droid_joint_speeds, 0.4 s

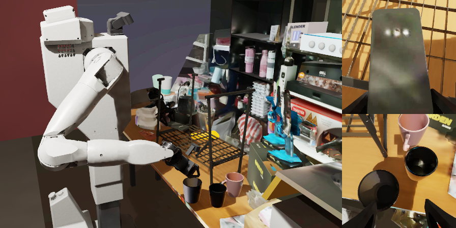R joints 51 -29 -33 124 -27 -37 28, 311 -460 190, 68 20 -71, 24 -97 -5, 59. L joints -9 20 -2 -116 -29 36 77, 448 151 184, 26 -61 -75, -91 -41 1, 71. Camera -277 -1634 946, 36 87 -34, 93 -38 0

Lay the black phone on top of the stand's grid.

[-0.09, 0.11, -0.02, 0.00, 0.18, -0.06, 0.16, 0.33, 0.28, -0.11, -0.39, 0.27, -0.10, -0.10, 0.01, 0.45]
